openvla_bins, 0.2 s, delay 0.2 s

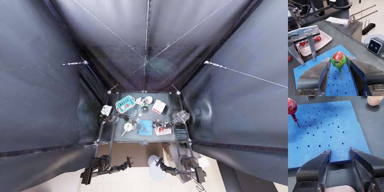R 106 405 1161, -89 6 45, 16 -89 43, 31. L -25 408 1056, 85 53 2, -50 82 -28, 26. Camera 1246, 3 -44 -90

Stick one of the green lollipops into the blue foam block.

128 128 128 128 128 128 125 129 129 131 125 128 127 36
